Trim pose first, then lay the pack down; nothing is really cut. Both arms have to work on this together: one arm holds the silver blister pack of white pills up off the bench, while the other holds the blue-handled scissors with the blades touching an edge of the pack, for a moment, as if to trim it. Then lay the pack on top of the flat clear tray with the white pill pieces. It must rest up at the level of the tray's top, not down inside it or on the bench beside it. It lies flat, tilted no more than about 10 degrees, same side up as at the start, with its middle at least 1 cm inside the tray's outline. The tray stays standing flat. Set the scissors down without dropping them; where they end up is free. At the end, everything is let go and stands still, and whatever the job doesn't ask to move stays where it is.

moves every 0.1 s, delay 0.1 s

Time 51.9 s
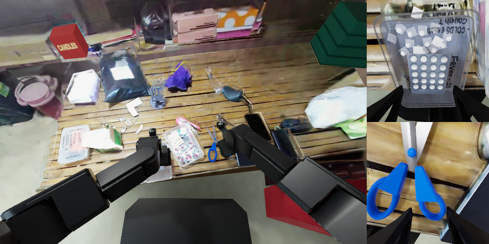C559 R553673310500600499590501543048e598597252 L478664294499600497599501511072e423599252

R502460501 L498456509504502500500e481477529
R500469500 L499464507503502500500e483477530
R499478500e513490504 L500473505502504500500
R501490498e509492504 L499486501
R505495500501498498500 L498495498
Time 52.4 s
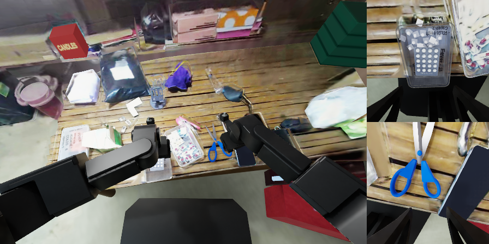C559 R552659310498600499591502541048e603595252 L479650296499600499599501511072e419593261

R502495505 L496497501
R500495504 L496497501
R500495504 L496497501
R500496503 L496497501
R501498502 L498497501
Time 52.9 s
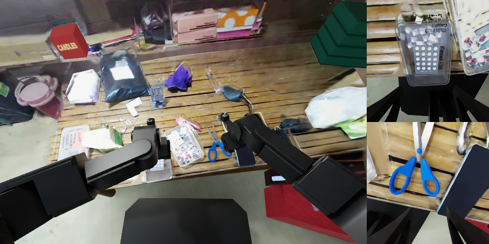C559 R553659310498600499591502542048e604594252 L478649296499600499599501510072e418593261

L499497501
L500498501
hold
hold
hold
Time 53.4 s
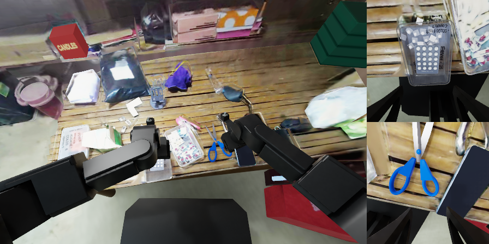C559 R553658310499600499591501542048e604593252 L478649296499600500600501510072e418592261

hold
hold
hold
hold
hold
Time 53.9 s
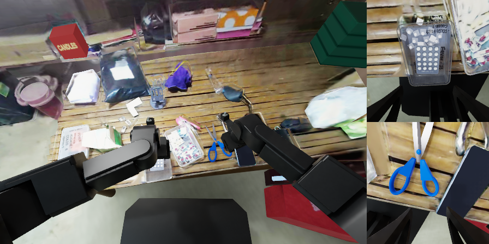C559 R553658310499600499591501542048e604593252 L478649296499600500600501510072e418592261

hold
hold
hold
hold
hold
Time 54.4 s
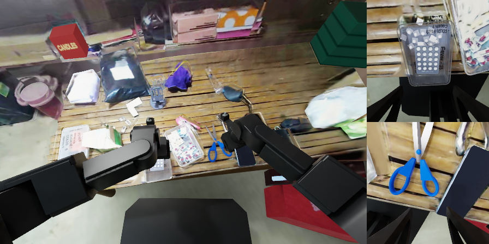C559 R553658310499600499591501542048e604593252 L478649296499600500600501510072e418592261

done
